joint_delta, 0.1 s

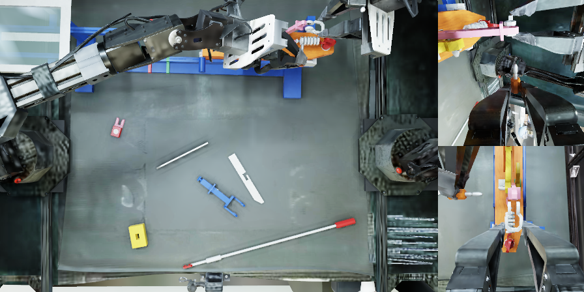R joints -58 -16 13 31 74 -59, 228 -197 284, 0 58 -82, 100 -2 -2, 19. L joints 23 20 -18 -46 31 -38, 164 -149 295, -3 -91 -41, -1 -41 91, 10. Camera 10 -13 839, 2 0 -100, 0 -100 0

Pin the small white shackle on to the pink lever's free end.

R505501491500498502481 L499499505494496506490
